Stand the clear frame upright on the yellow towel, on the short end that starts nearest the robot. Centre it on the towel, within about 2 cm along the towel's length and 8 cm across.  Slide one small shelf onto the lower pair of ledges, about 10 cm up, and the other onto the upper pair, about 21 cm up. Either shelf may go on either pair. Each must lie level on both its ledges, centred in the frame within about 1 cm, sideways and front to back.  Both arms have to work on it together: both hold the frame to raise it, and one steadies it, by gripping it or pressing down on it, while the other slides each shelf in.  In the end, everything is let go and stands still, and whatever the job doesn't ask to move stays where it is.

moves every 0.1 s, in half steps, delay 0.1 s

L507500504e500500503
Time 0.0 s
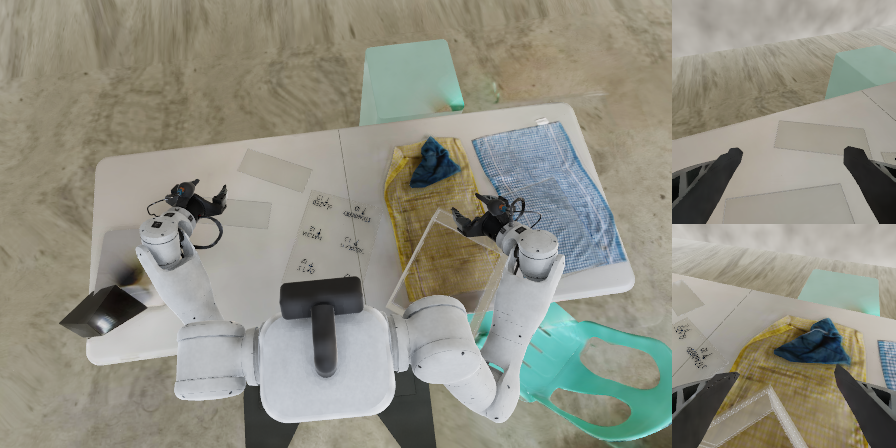C571 R583765361461557572589502546082e579745242 L412761374518557580598499478083e432758257

L529500515501506496500e502500510
L562498529502514491500e507500522
L593496543503520487500e511500533
L624490552504526483500e514500541
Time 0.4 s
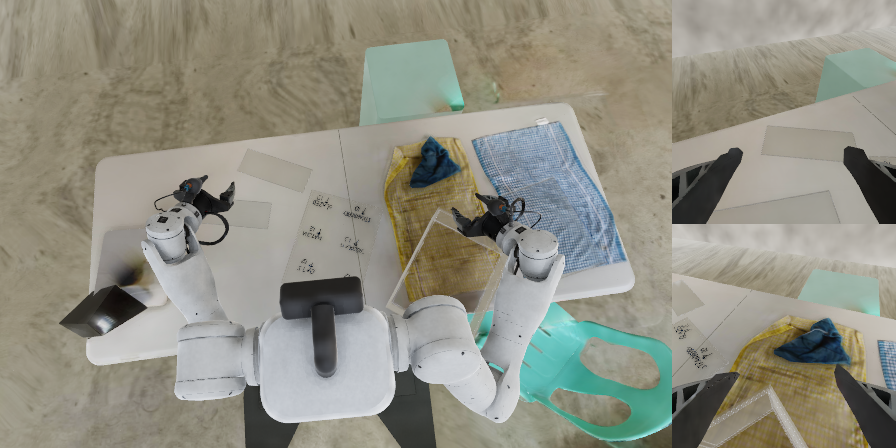C571 R583765361461557572589502546082e579745242 L421761377525555579596496472083e433758260

L650484555504532483500e518498550
L676476556506536481500e520494559
L698466549506542481500e523492565
L715462535506546484500e527486570
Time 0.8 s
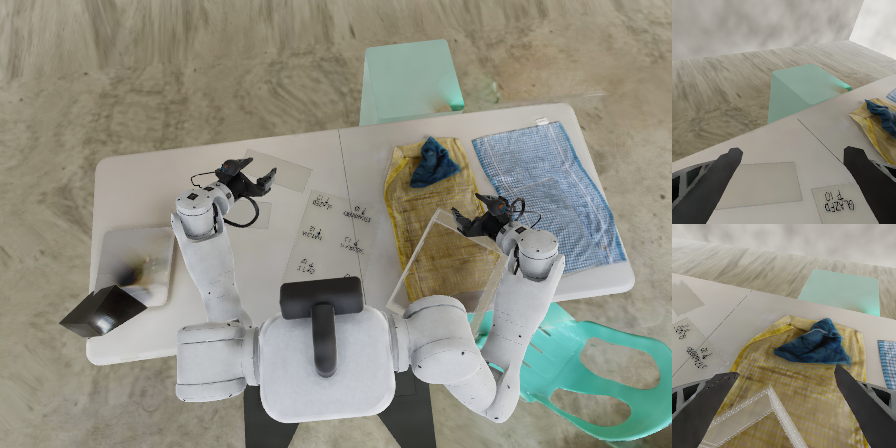C571 R583765361461557572589502546082e579745242 L453758388550548572585485450083e436758270

L730454518505550485500e528482574
L737454498502552491500e528476577
L735454478503554497500e530470579
L728462456504554501500e531464577
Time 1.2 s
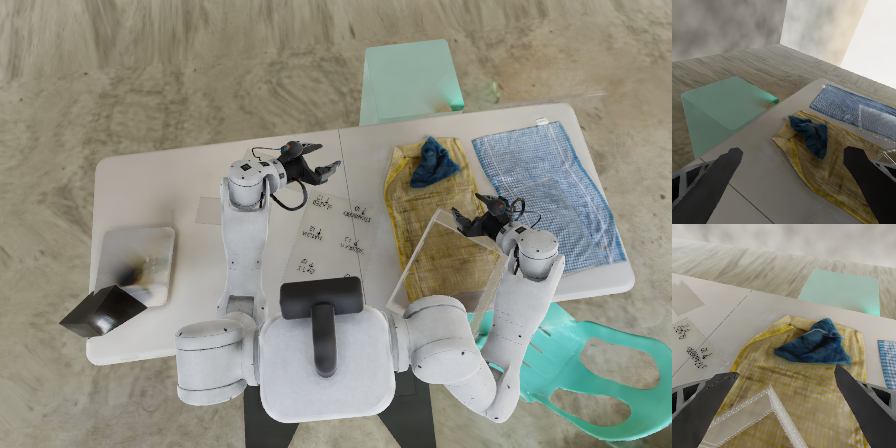C571 R583765361461557572589502546082e579745242 L500751389577542549561479423083e442754284

L715474437505552507500e532460573
L695492420502550513500e532456570
L672508410504548520500e531450569
L642526411505546525500e532446564
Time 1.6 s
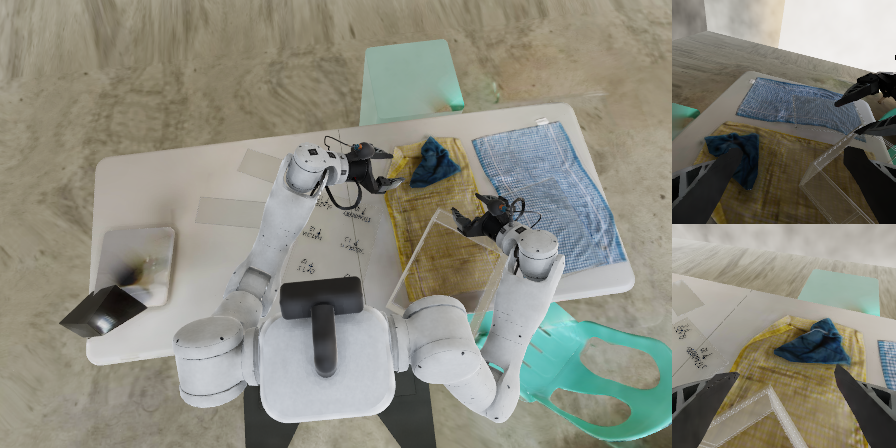C571 R583765361461557572589502546082e579745242 L543748375587546519530482406083e448746298

L616542415506540529500e531444559
L586554424508534531500e529444552
L559564437509530532500e527446545
L535570456510524535500e526446541
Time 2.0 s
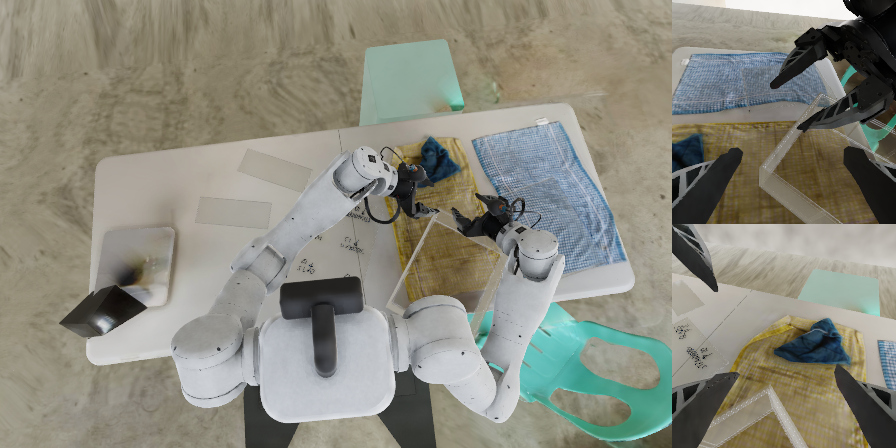C571 R583765361461557572589502546082e579745242 L564758357578563497505489401083e454736309

L516570472511518533500e525448535
L500566487512514532500e521454528
L489560498512512529500e519458524
L485546505510508525500e516464519
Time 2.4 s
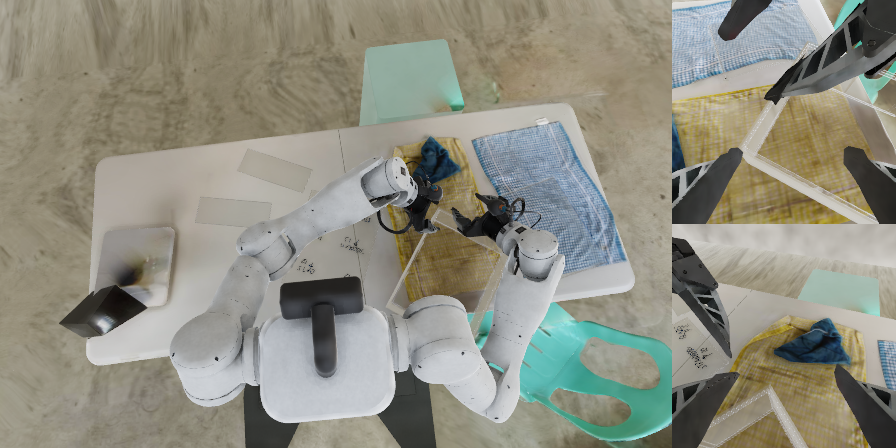C571 R583765361461557572589502546082e579745242 L567773351561579493495495400083e458726316

L482536511509504521500e512470513
L485526511508504515500e509478511
L489514509506502508500e505488507
L498504506e503494503
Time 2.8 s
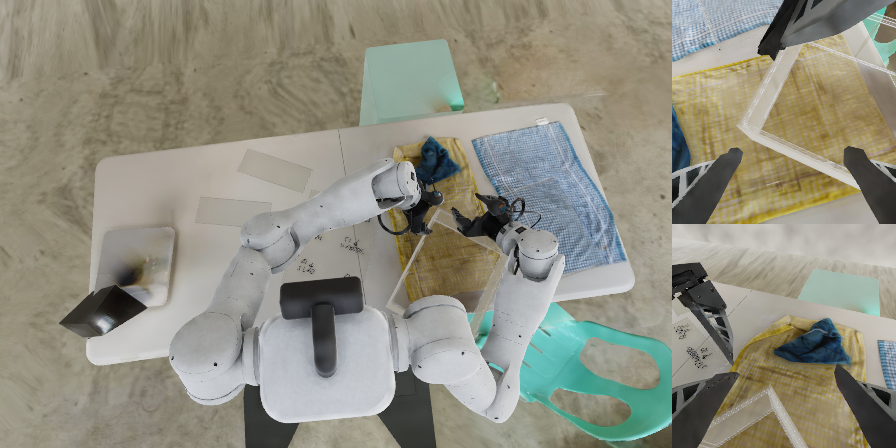C571 R583765361461557572589502546082e579745242 L564780353550586495491500400083e461721319

hold
hold
hold
hold
R518508489489512501460 L500502500500500500460
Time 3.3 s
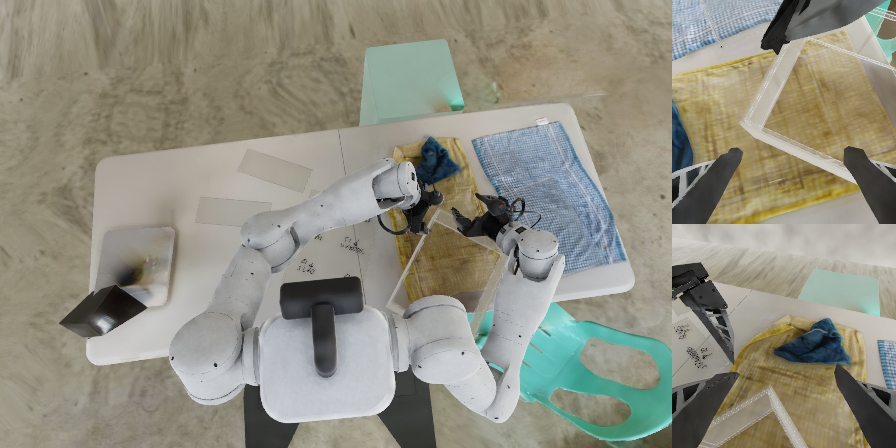C571 R583765361461557572589502546082e579745242 L563780353550587496491501400083e461720319

R535514478479522500460 L500506500500500500460
R542512473476524498473 L500508500500500500474
R543512474476524498492 L500508497499500502493
R543514474476526498500 L500508497
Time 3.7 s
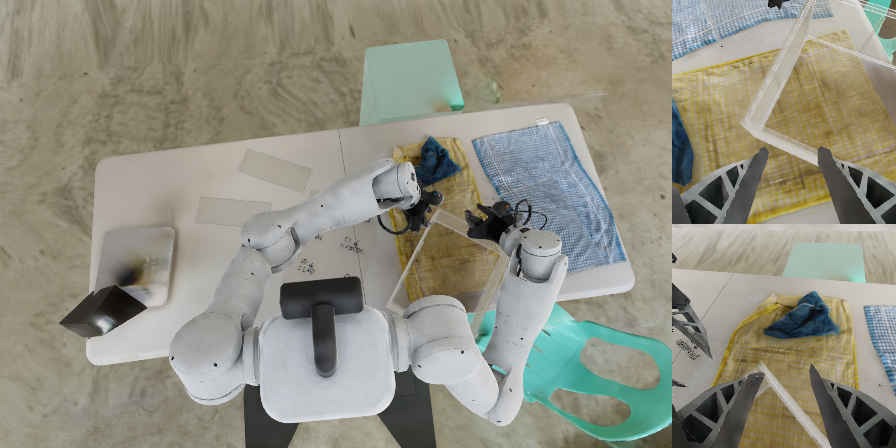C571 R590768356472568567595508531041e580744240 L563781354550587496491501400043e461721319

R542514473476526498500 L500508497
R542512473476524498500 L500508497
R543516471472526499500e635316453 L500508497
R552532458462532499500e630306472 L501508498
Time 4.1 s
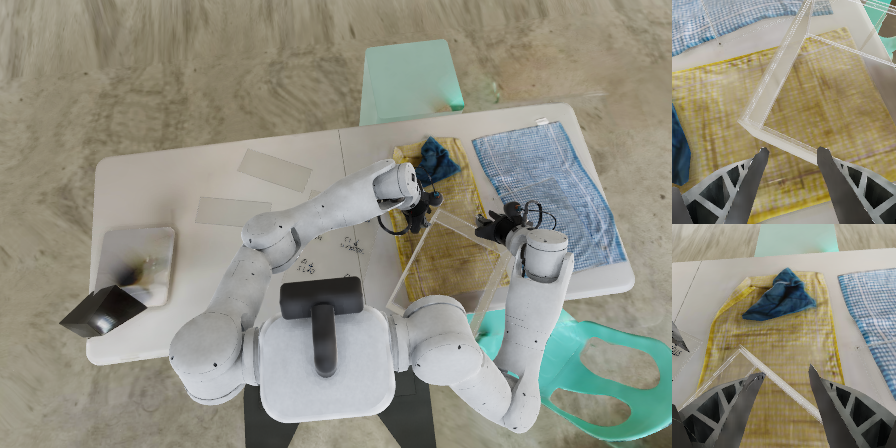C571 R598769353482576563598511516041e588735237 L563782353549587496491500400043e461721318

R554542449455538501500e610318497 L500508500
R560548443450540499500e591338520 L500508500e496494505
R560548443449540498500e572364536 L498508499e496494505
R561546444452538498500e554394544 L497508503
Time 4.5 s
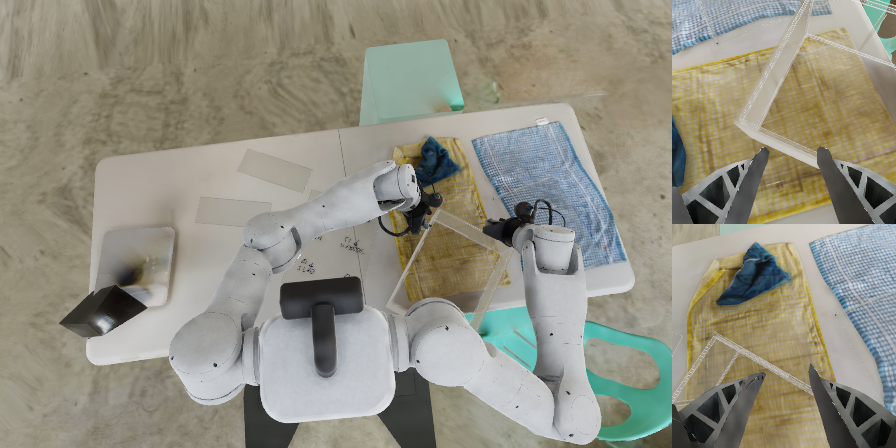C571 R604772349489584554599513499041e601715234 L564783353550587495491500400043e462721318

R556538450457534498500e537428545 L497508503
R552530461466530497500 L499508502
R545524470473526498500 L500508497
R539524476476522498500 L500508497
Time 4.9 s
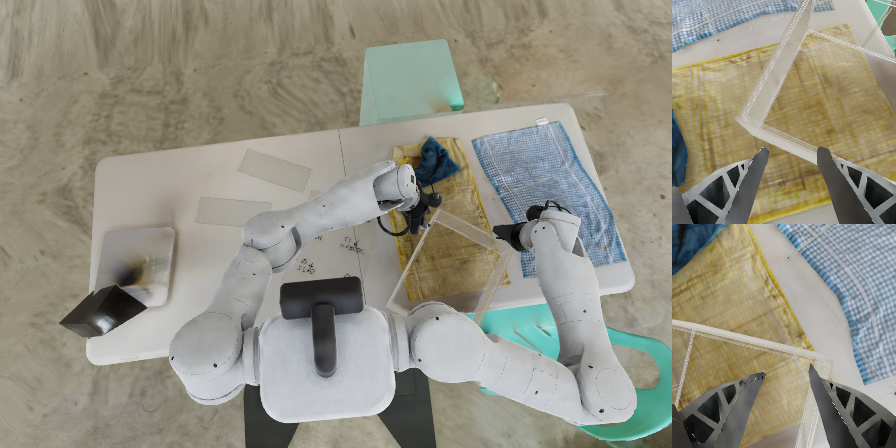C571 R616780338500596526595508469041e610700243 L563785354549587496491500400043e462720319

R533522481480520499500 L500506497
R524518484484516500500 L500506500
R517520486487510500500 L500506500
R513520490489506501500 L498504499
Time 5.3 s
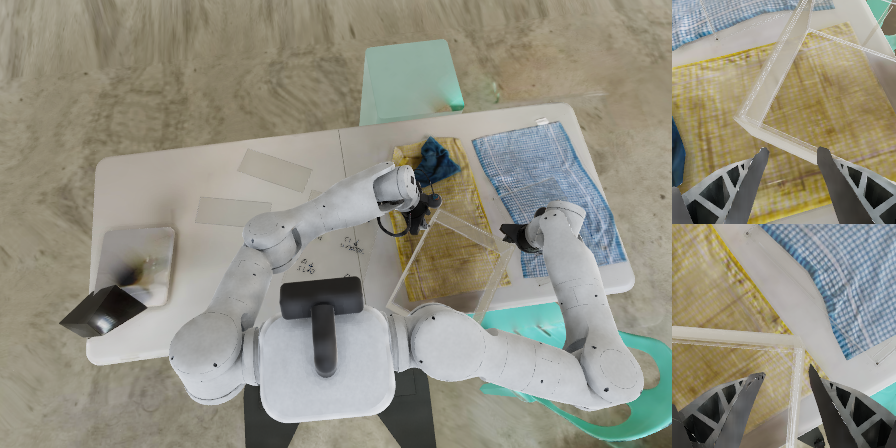C571 R621783335503599513590503456041e612697250 L564786354549587496491500400043e462721318

R511518491490504502500 L500504497e496492505
R509514492493502502500e501508511 L501504498e496492505
R508512494494502500500e499510507 L496502505
R506508500496504502500 L497502503
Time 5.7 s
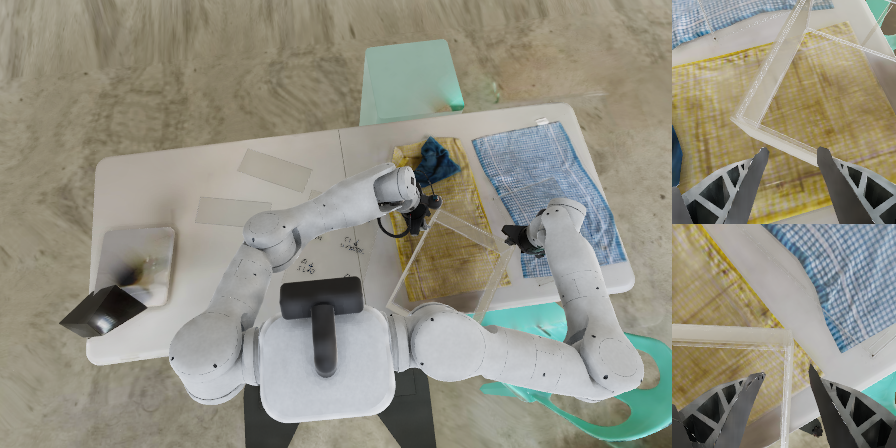C571 R623787333502600507588501453041e613696254 L564786353549587496491500400043e462720319

R504508498
R505508497497502500500
R504508495496502502500
R504504498
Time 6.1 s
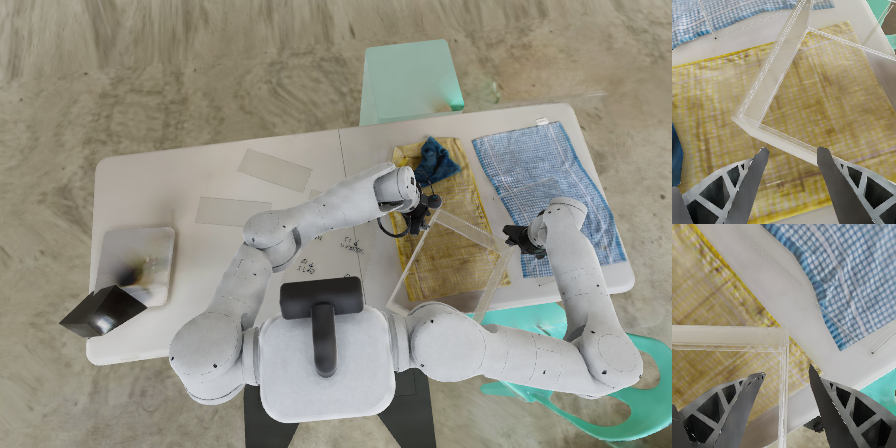C571 R624788333501600505587501452041e613696255 L564786353549587496491500400043e462720319

hold
hold
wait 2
R496520499500502500494
R493536496500502500494
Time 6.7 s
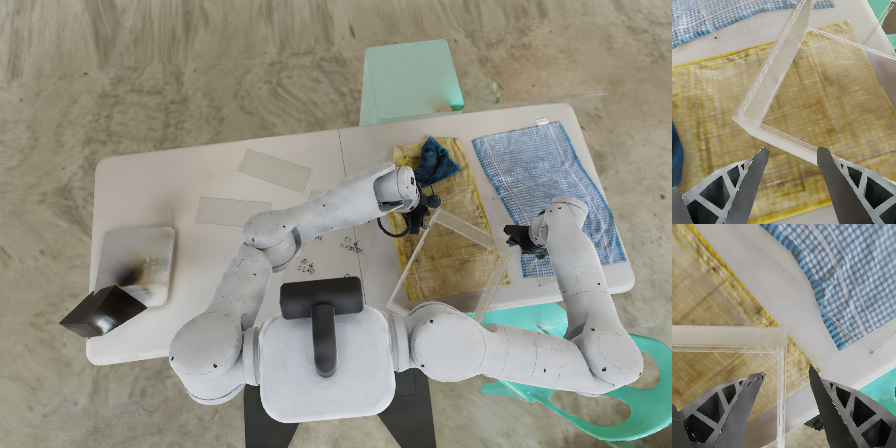C571 R624789333501600504587501451039e613696256 L564786353549587496491500400043e462720319

R495544493
R500540497
R503534497
R503524497
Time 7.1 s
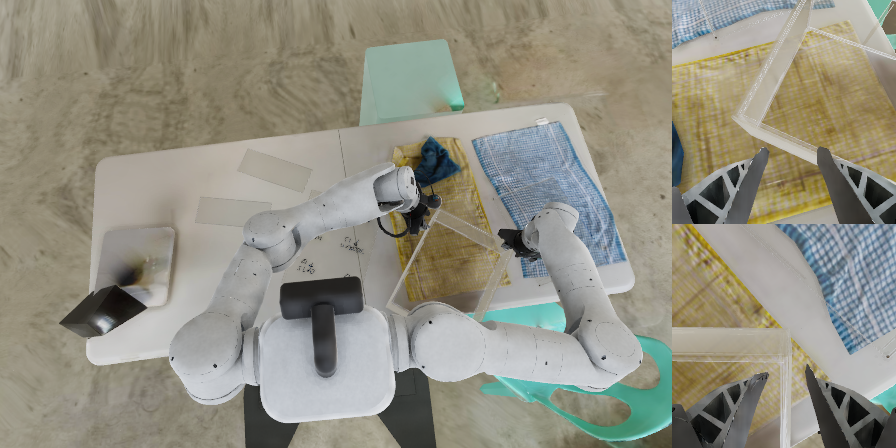C571 R623797333501600504587501451035e613696259 L564786353549587496491500400043e462720319

R503520497
R501518498
R501516498
R501512498
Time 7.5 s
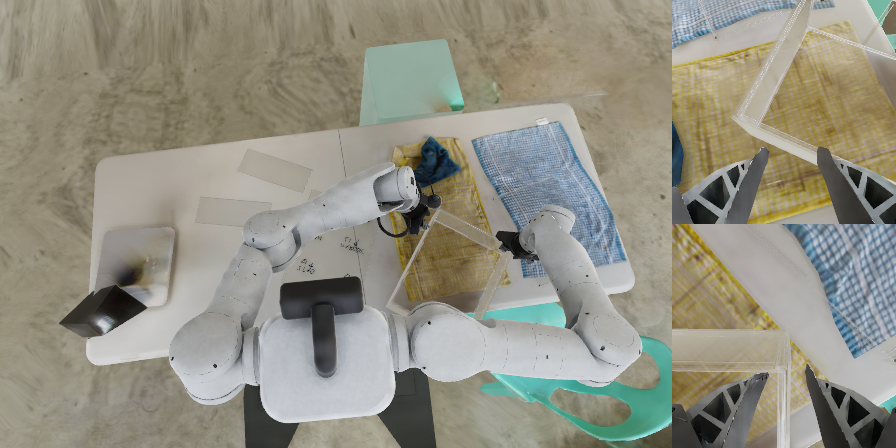C571 R624801332501600504587501451035e614695261 L564786353549587496491500400043e462720319

R501510498e500508500
R500510500e500508500
R500510503
R503508503
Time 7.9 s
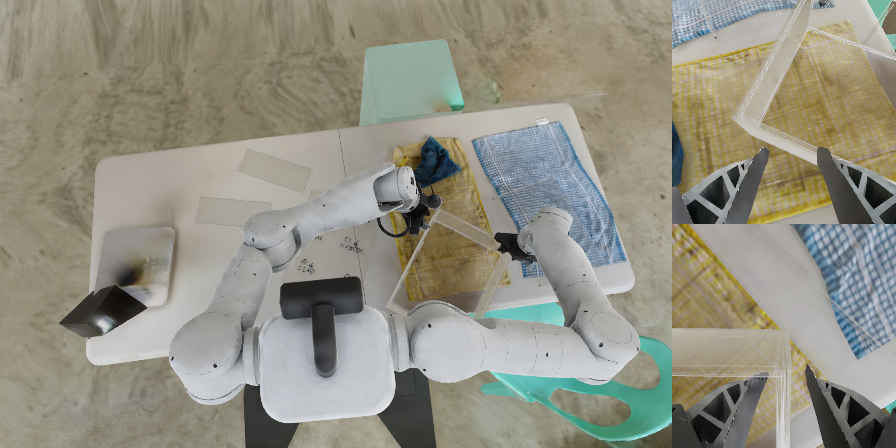C571 R623804332501600504587501451035e614696262 L564787353549587496491500400043e462720319

R502504501
hold
hold
hold
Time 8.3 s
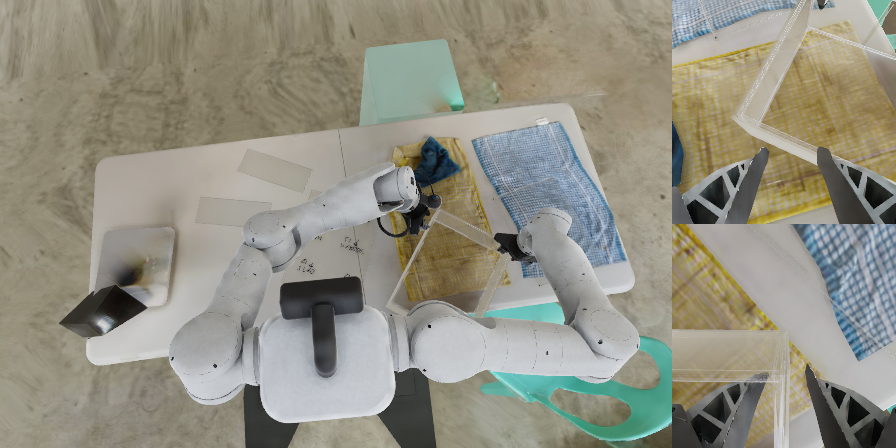C571 R624805332501600504587501450035e614696263 L564787353549587496491500400043e462720319

R500500503501500498464
R500500503501500498464
R500500500500500500479
hold
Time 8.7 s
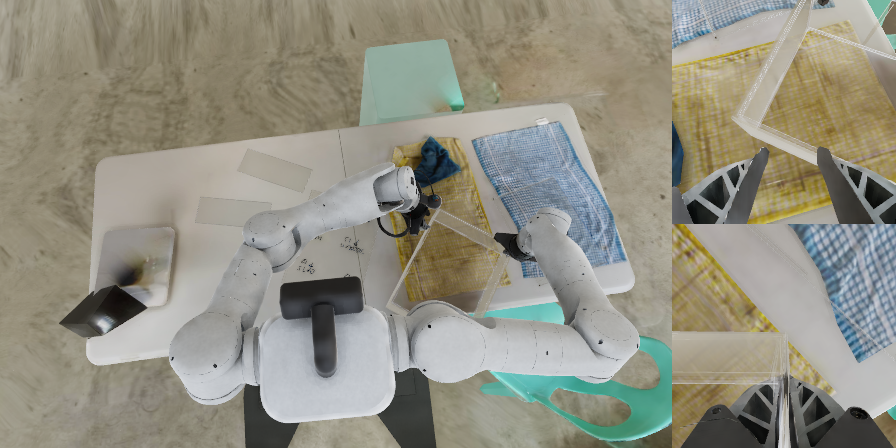C571 R624805332502600504587501450002e614696263 L564787353549587496491500400043e462720319

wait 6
R492498506500494500498
R487496512500488500498
R482496518500484500498
R476496522500482500498
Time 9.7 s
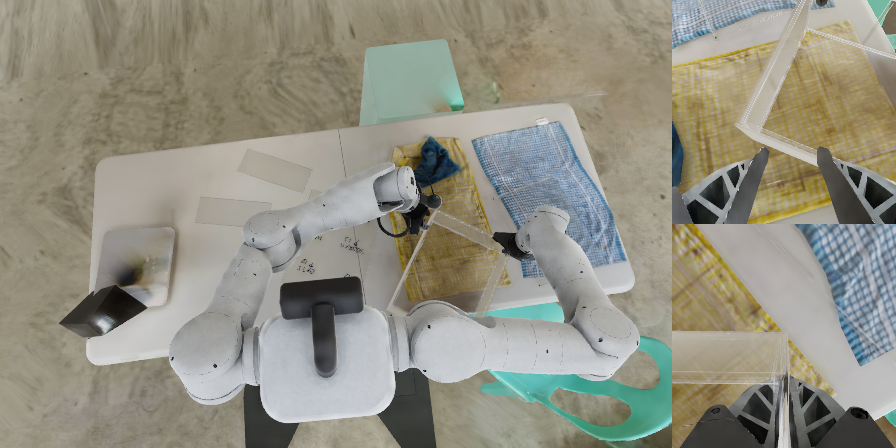C571 R623804333502600504589500454002e614695264 L564787353549587496491500400043e462720319

R472498523500480500498
R472498523502478501498
R472500521500478500498
R472500518499480502498
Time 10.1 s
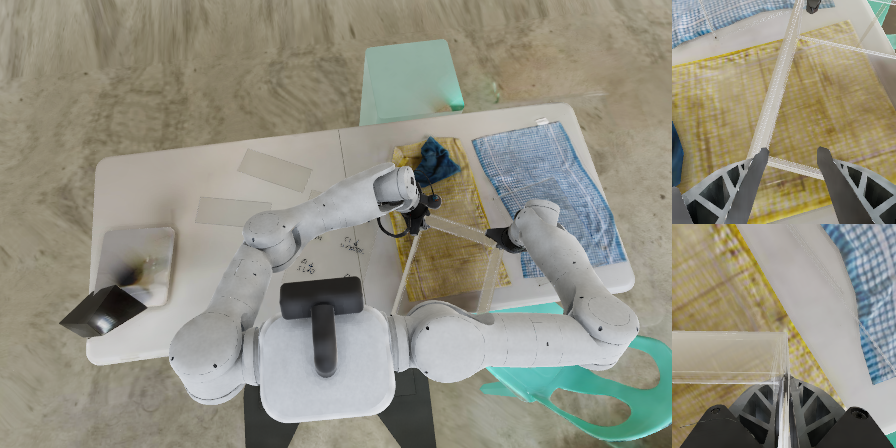C571 R618804338501600505595500468002e614693269 L564787353549587496491500400043e462720319

R470500516499480502498
R475500513500484500498
R478500510500486500498
R485500505500492500498
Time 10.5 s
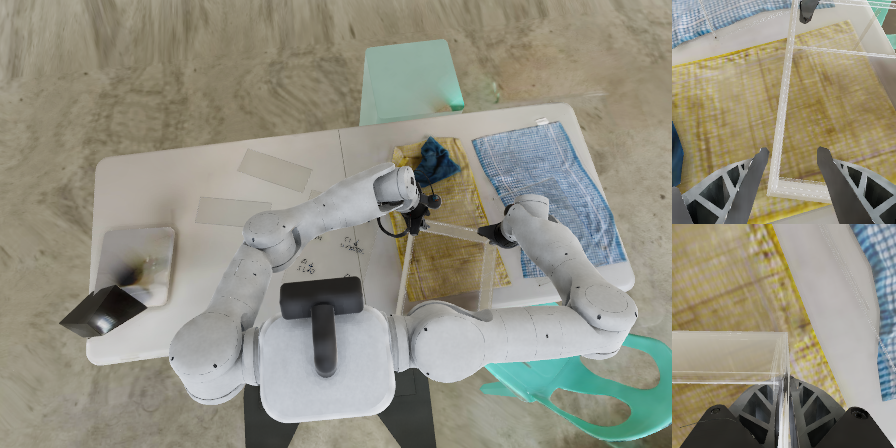C571 R614804341501600505598500479002e614692273 L564787353549587496491500400043e462720319

R487500502500494500498
R488500505500494500498
R486500507499492502498
R486500507499492502498
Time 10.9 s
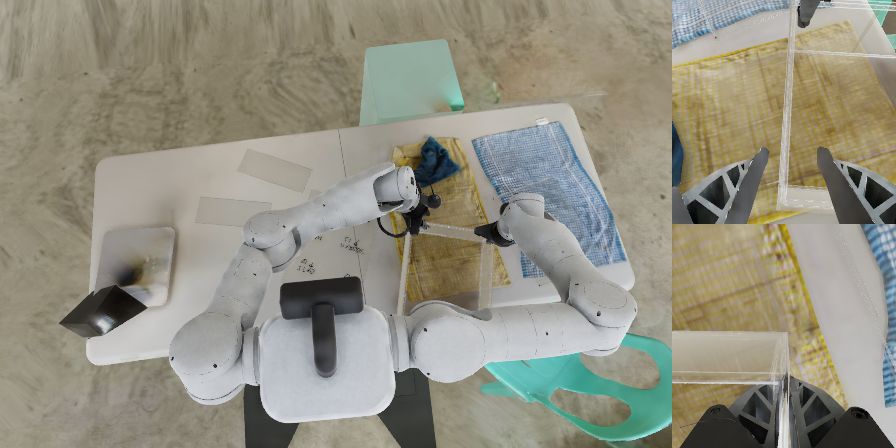C571 R611804342501600505599500485002e613691275 L564787353549587496491500400043e462720319

R490500502500494500498
R490500502500494500498
R489502504
R493500502
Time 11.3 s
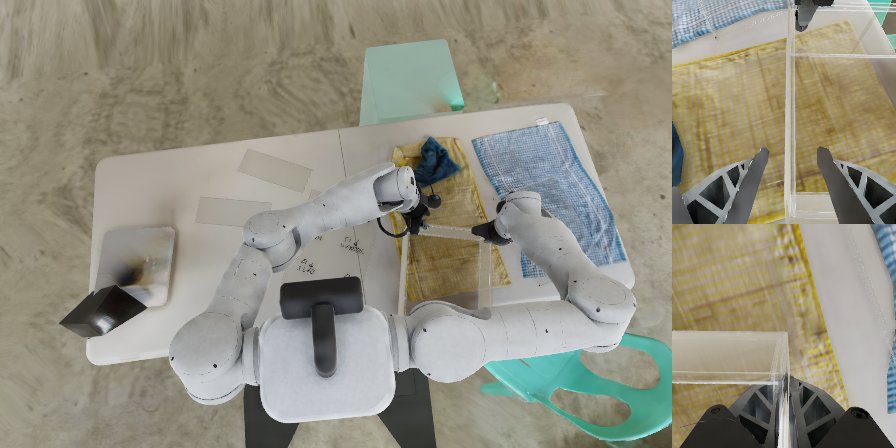C571 R610804343500600505599500489002e613690276 L564787353549587496491500400043e462720319

R496500499
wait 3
L502522501501502498493
L505542504503504500493
L503550500
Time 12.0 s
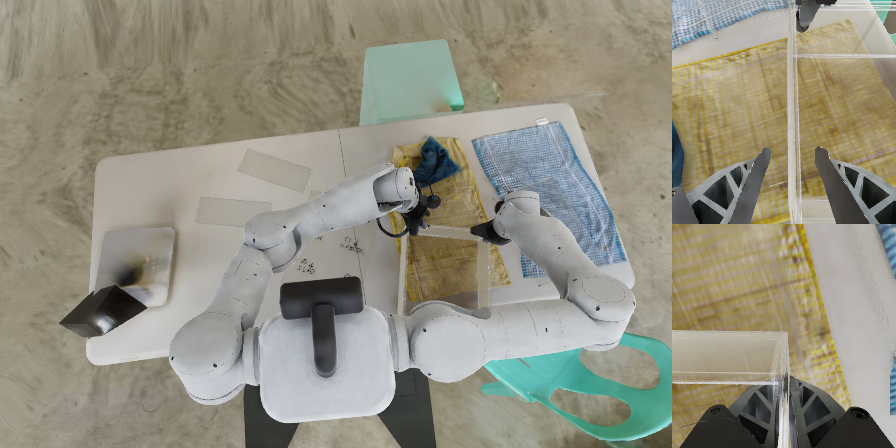C571 R609804343500600504599500490002e613690277 L564789354550587496490501400038e462720318

L504540495
L503534497
L503524497
L503518497
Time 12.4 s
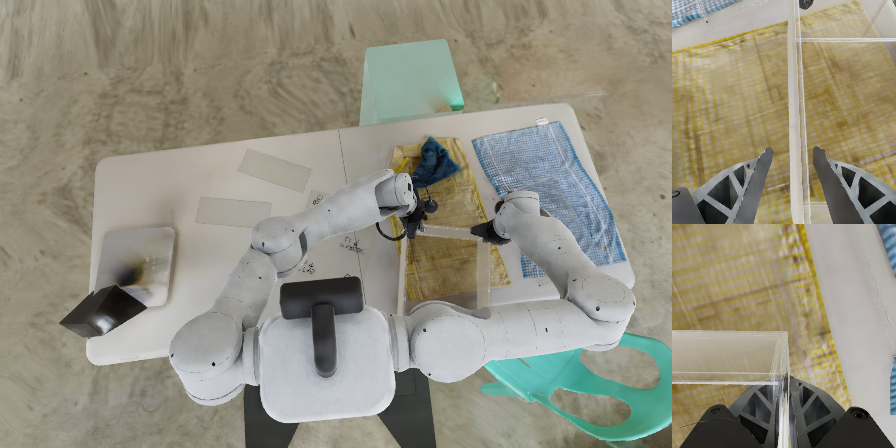C571 R609804343500600504599500490002e613690277 L564797354549587496490502401036e465722316

L503516497
L503514497
L503512497
L503512497
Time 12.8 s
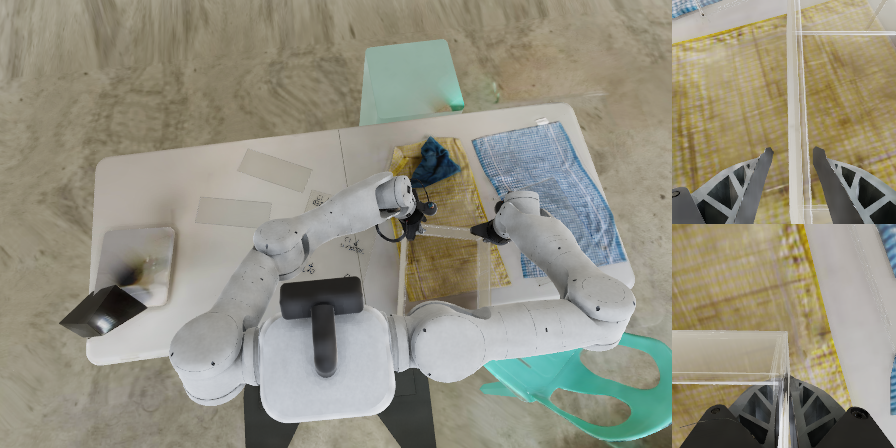C571 R609804343500600504599500490002e613690277 L564801354549587496490501401036e467723315

L503512497
L504512498
L504506498
hold
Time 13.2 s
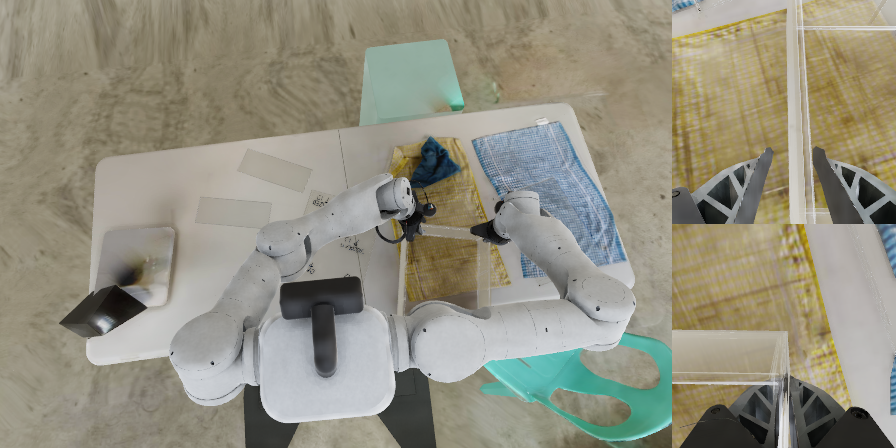C571 R609804343500600504599500490002e613690277 L564803354549587496490501401036e468724315

hold
hold
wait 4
L500500500500500500464
L500500500500500500464
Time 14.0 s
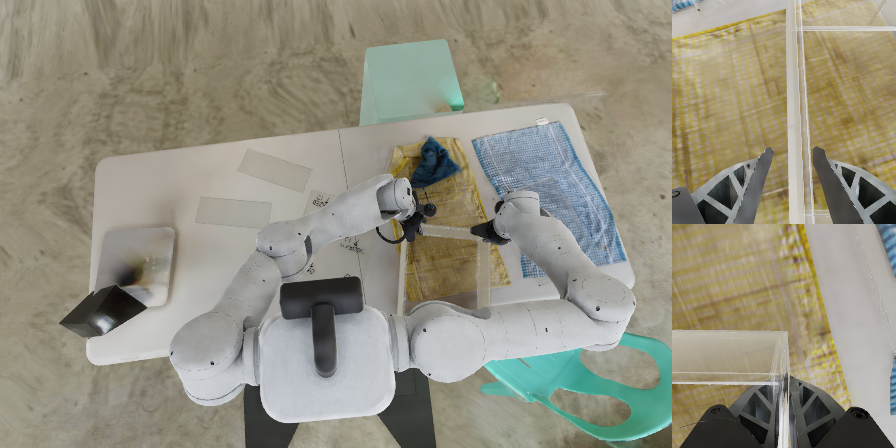C571 R609804343500600504599500490002e613690277 L564803354549587496490501401029e468724314

L500500500500500500480
hold
hold
hold
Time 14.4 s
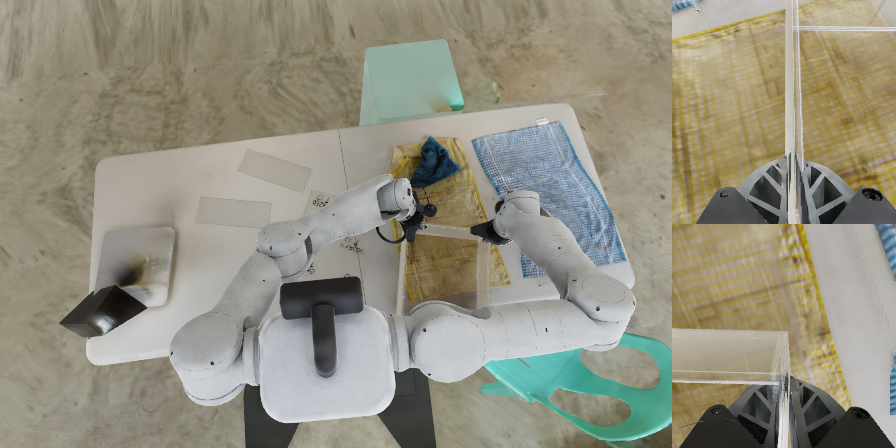C571 R609804343500600504599500490002e613691276 L564803354549587496489502401003e468724315

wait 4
R500488500 L500488500
R500476500 L499476502
R499458510507500498498 L499458510505502497499
R498446517513500498498 L498446517511502496499
R498426527524502494498 L498426530521502494499
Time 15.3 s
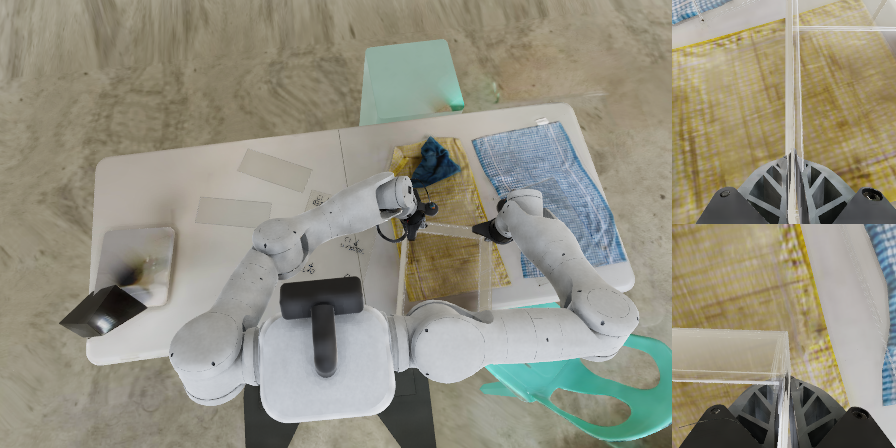C571 R609798343501600506599500490003e614693270 L564797354550587497489503401003e465723316

R498410536532504493498 L499410538531504492499
R497404534535504493498 L499404538533504492499
R497404531533504492498 L497404537533504492499
R495408527533504492498e487504441 L494408532533504492499
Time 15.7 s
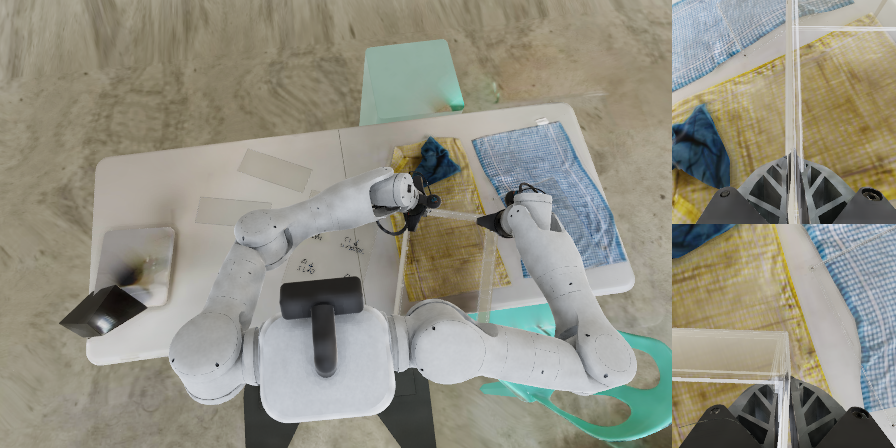C571 R609781349506596526599498487003e612700254 L564780361554583514487524404003e456720320

R493412523533504492498e487498444 L494410529533504492499
R493416518533504492498 L495414525532504491499
R493420518535504490498 L495418525533504492499
R491426516533504492498 L492424522533504492499
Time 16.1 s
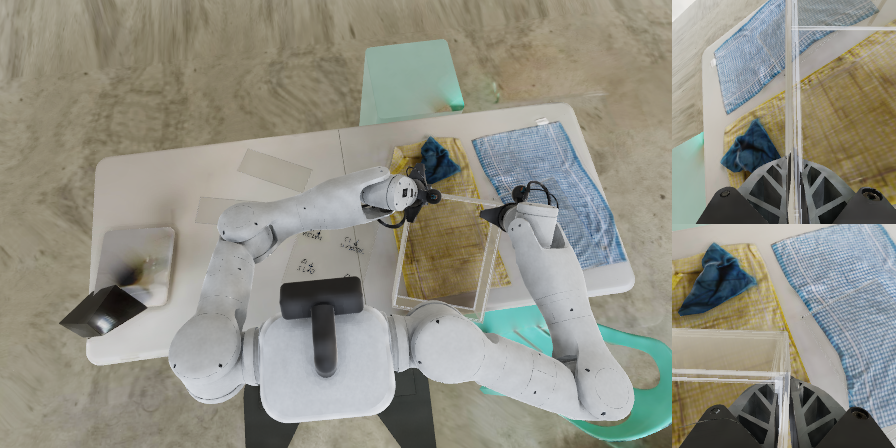C571 R607764353512587548598496483003e609702243 L563763366559575531486547413003e448716323

R491426513533504492498e479506453 L490424521533504492499
R491432511533504492498e477504454 L490430518533504492499
R491440508532504491498 L490436515533504492499
R488448505533504492498 L490444512533504492499
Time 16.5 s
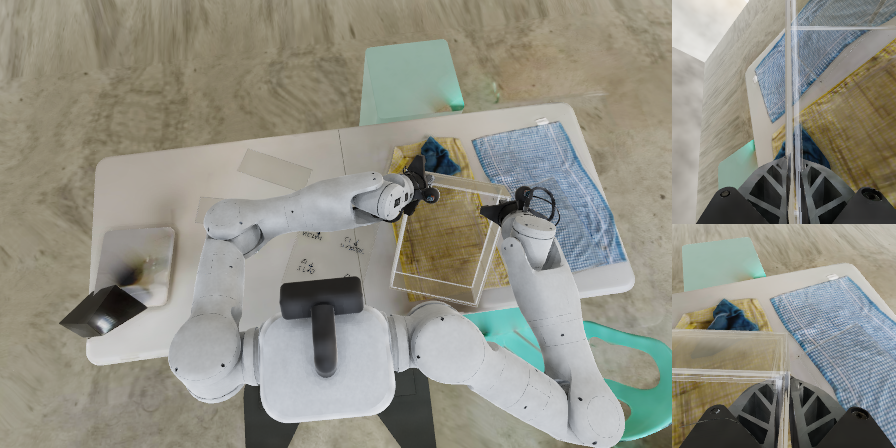C571 R606749356519571567598494479003e604704233 L562748370564562545487567427003e442714324

R487454502533504492498 L488448511532504493499
R486462501531504492498 L486456507531504492499
R486466501531504492498e463530466 L486460507533504492499
R486476498529504494498e461534466 L485470505533504492499e469496497
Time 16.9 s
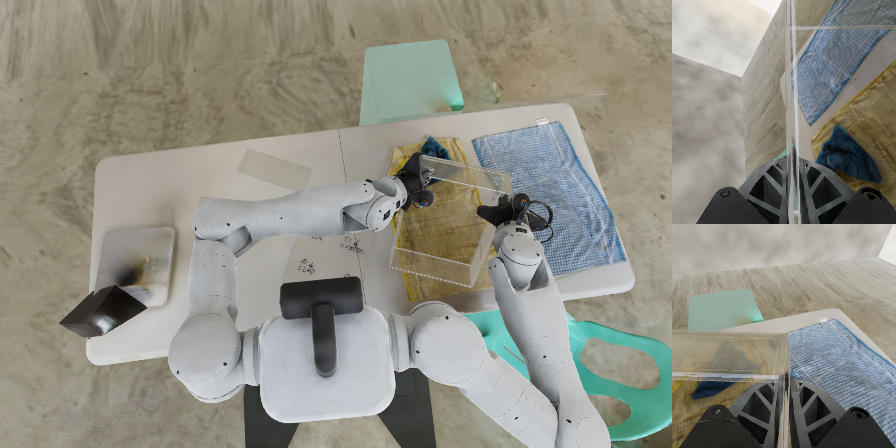C571 R603739357525551582596494474003e598708224 L560738371569546556489583446003e436713324

R484480497531506495498 L485472505532504493499
R483488498532506493498 L485478505532504493499
R484494497532504493498 L485484503533504492499
R483506496529504494498 L483496498532504493499
